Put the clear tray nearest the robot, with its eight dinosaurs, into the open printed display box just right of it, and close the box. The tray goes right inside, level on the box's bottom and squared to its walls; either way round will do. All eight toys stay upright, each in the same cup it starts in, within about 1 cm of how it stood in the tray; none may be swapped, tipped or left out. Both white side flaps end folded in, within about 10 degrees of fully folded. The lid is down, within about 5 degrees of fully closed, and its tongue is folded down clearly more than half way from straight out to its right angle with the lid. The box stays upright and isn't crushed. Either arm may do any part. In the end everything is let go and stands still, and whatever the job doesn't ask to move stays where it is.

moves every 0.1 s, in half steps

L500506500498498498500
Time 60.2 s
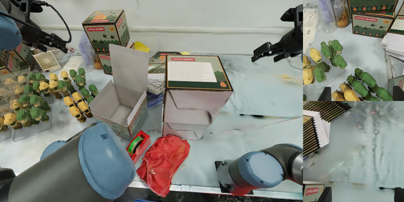C552 R617587372501589546600500498087 L398581383502587550600502493088

L498522500494492495500
L496548500487484489500
L496570498482474484500
L496590496476466481500
L499602492472460483500
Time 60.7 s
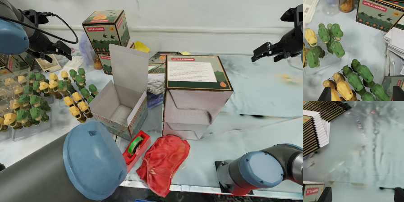C552 R617587372501589546600500498087 L398595383503592539599492511088

L501612488468458484500
L504616482467456486500
L507616477467454488500
L507610473469454492500
L509602471468458496500
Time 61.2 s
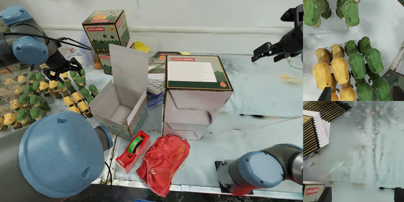C552 R617587372501589546600500498087 L398618379503598517589490545088

L510590469472464499500
L509574473478470502500
L507554477484476502500
L504532486490486503500
L501514494494494501500
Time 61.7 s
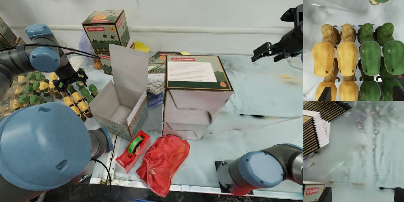C552 R617587372501589546600500498087 L400634373500600500576500565088

L500504498
hold
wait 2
L498504504
L495510508
L495516509
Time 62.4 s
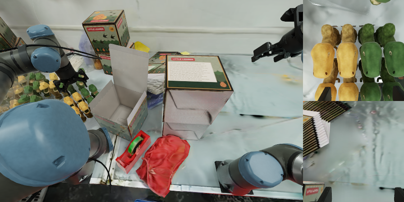C552 R617587372501589546600500498087 L400635373500600500576500565088

L497520508
L497520506
L497518506
L498518504
L500518502
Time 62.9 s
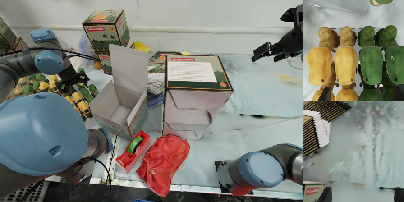C552 R617587372501589546600500498087 L399639375500600500576500565088

L500520500
L500520500
L500520500
L500522500
L500522500
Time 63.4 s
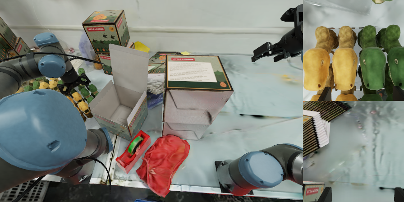C552 R617587372501589546600500498087 L399643375500600500576500565088

L500524500
L500516500
L500514500
L500514500
L500516498
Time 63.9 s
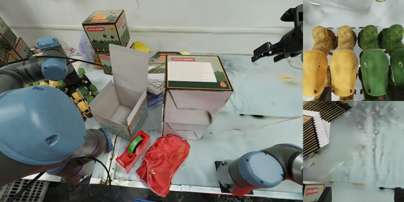C552 R617587372501589546600500498087 L399647375500600500576500565088

L500516498
L500514498
L500514500
L500512500
L500510500
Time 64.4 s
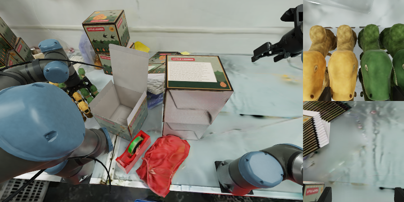C552 R617587372501589546600500498087 L399650375500600500576500565088

L500510498
L500510498
L500510498
L500508500
L500508500
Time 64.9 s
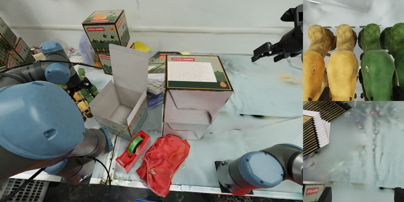C552 R617587372501589546600500498087 L399651375500600500576500565088

L500506500
L500506498
L500506498
L500508498
L500508500
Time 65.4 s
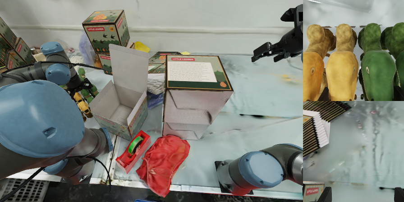C552 R617587372501589546600500498087 L399652375500600500576500565088

L500508500
L500508500
L500508498
L500508498
L500506498
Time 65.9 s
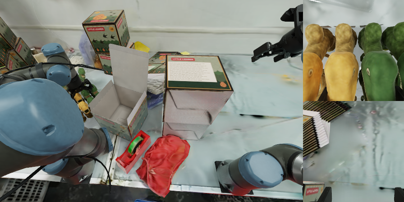C552 R617587372501589546600500498087 L399653375500600500576500565088

hold
hold
hold
L500500500500502500460
L500500500500502500460
L500500500500500500460
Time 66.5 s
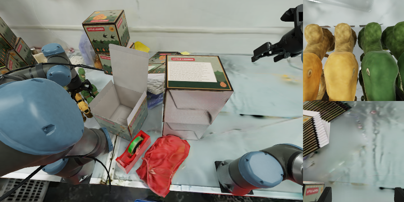C552 R617587372501589546600500498087 L399654375500600500576500565081

L500500500500500500460
L500500500500500500460
L500500500500500500460
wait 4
L500498500
L500494500
L498486500
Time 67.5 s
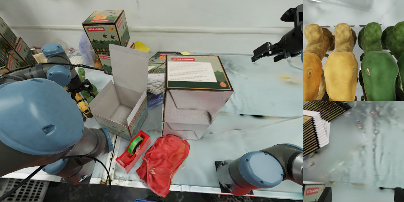C552 R617587372501589546600500498087 L399653375500600499576500565080

L496480504
L493466505
L491458505
L489442507
L487436509
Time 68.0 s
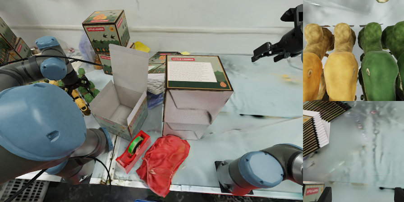C552 R617587372501589546600500498087 L398645375500600499576500565080

L489420507
L491412505
L496396504
L498388502
L498382502
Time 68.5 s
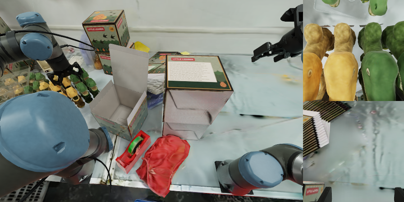C552 R617587372501589546600500498087 L397623376500600499576500565080

L498384502
L498388502
L500392500
L500408502
L500418502
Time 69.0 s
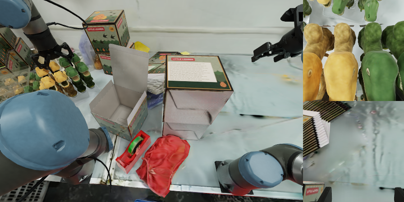C552 R617587372501589546600500498087 L396601376500600499576500565080

L500432502
L500436500
L498448496502510500490
L495452491502518500490
L492460483500530500490
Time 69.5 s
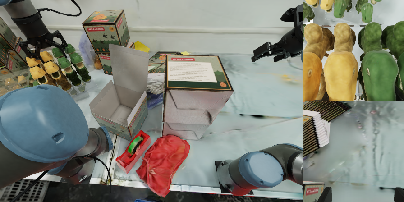C552 R617587372501589546600500498087 L396587375500600500581500559080

L490460481500534500490
L489470477500540500490
L489472477502542500490
L492482481502532500490
L495488487502520500490
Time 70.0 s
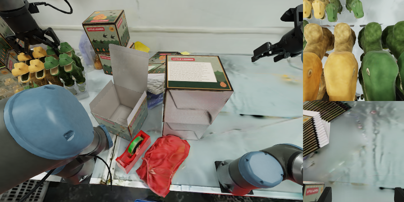C552 R617587372501589546600500498087 L394581370500600500594500534080

L497494494502510500490
L499494494500510500490
L498496496500508500490
L498496496500508502490
L496496496502508502490
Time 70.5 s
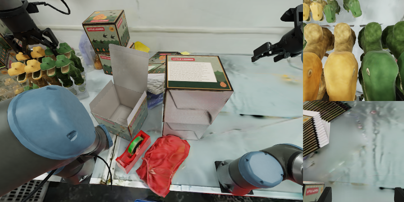C552 R617587372501589546600500498087 L393581369500600500596500527080

L498496496502508500490
L498496496500508500490
L498496496500506500490
L498496496500508500490
L498496496502508500490
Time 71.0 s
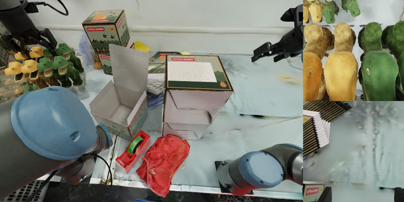C552 R617587372501589546600500498087 L393580368500600500598500522080

L498496496500508500490
L499496494500508500490
L498498496500508500490
L498496498
hold
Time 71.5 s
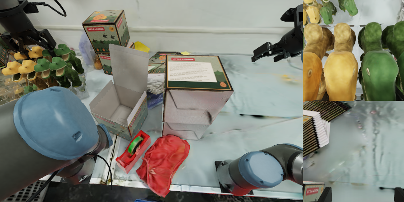C552 R617587372501589546600500498087 L392580367500600499599500516080

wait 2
L510498501502502500490
L534502502502508500490
L572508504500518500490
L607514498500526500490
L634516489500534500490
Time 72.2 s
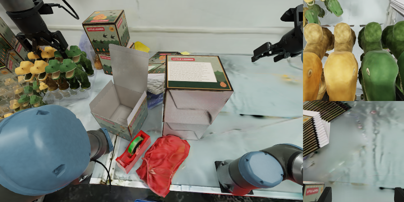C552 R617587372501589546600500498087 L407581367500600500600500504080

L648518474500538500490
L655518461500540500490
L653520447500540500490
L642520433500538500490
L623518429500536500490
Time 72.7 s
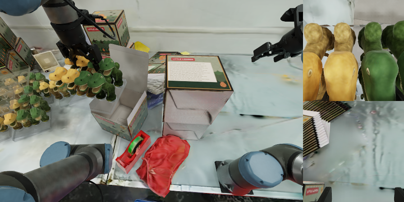C552 R617587372501589546600500498087 L440586356500600500596500473080

L598516431500530500490
L573512442500524500490
L545508461500516500490
L520504484502508500490
L504502496
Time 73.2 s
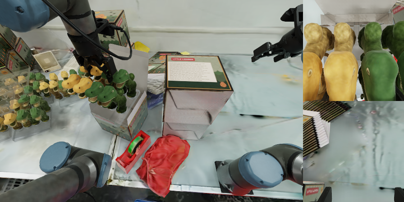C552 R617587372501589546600500498087 L453588346500600500592500460080

hold
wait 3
L507502509
L514504520500498500490
L517506526
L515508526
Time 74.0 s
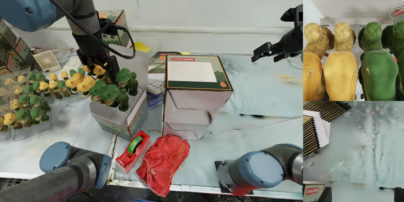C552 R617587372501589546600500498087 L455589349500600500592500461080

L513510526
L508508519
L506514517
L506520515
L506520515
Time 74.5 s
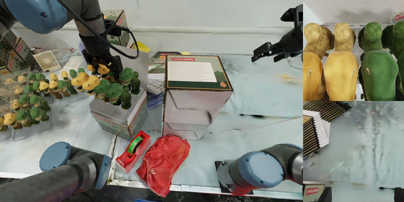C552 R617587372501589546600500498087 L457592353500600500592500461080

L505522511
L505526509
L505526509
L503524506
L502528504
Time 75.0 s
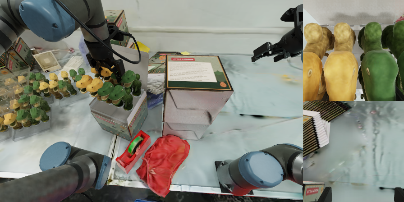C552 R617587372501589546600500498087 L458597355500600500592500460080

L502528502
L502526502
L502526500
L500532500
L500532500
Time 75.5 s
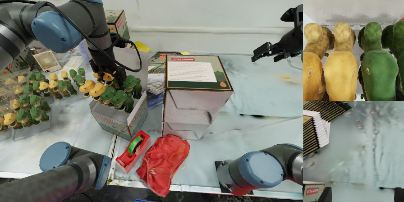C552 R617587372501589546600500498087 L458604356500600500592500460080

L500532500
L500532500
L500532500
L500520500
L500520500
